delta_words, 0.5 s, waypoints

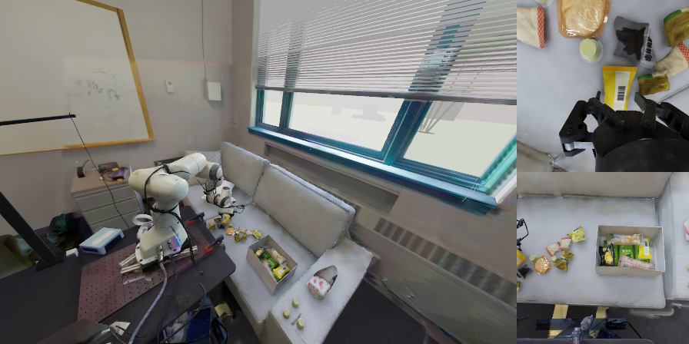R -238 1061 1094, -4 100 -1, -100 -4 3, 75. Camera 1075, 3 45 89, 100 -6 0

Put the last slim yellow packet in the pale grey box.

R right 1 down 10 away 5 tipaway 1 cw 1 tipright 1 open 1
